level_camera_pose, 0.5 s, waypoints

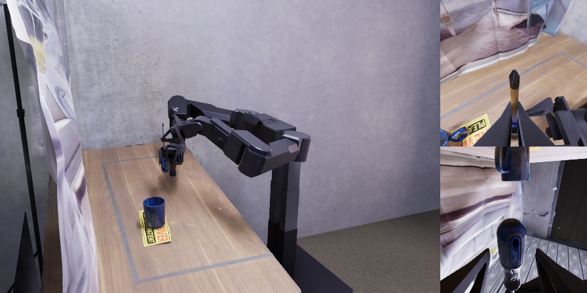R -224 667 1638, -14 -2 -99, 99 -1 -14, 54. L -229 557 1618, -88 42 21, 24 0 97, 6. Base. Camera 840, 0 34 94, 100 0 0
R444667659486498401599499486054 L443639654412542521524500597006 B500500500

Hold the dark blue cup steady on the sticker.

R438676641501539408600504503055 L439640617410542510511500599000
